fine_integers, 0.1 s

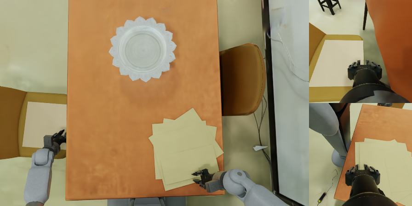R 193 -230 24, -9 41 -91, 98 21 -1, 27. L 431 490 -238, 46 -8 -88, -9 -99 5, 28. Camera 443 5 1301, 10 -3 -99, -1 -100 3
19294,-22961,2382,-17474,-21559,-3787,2713,43069,48985,-23798,29808,-1127,7399,2761

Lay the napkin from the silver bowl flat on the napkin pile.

19302,-22957,2205,-17497,-21560,-3790,2794,43080,48995,-23787,29823,-1106,7383,2706
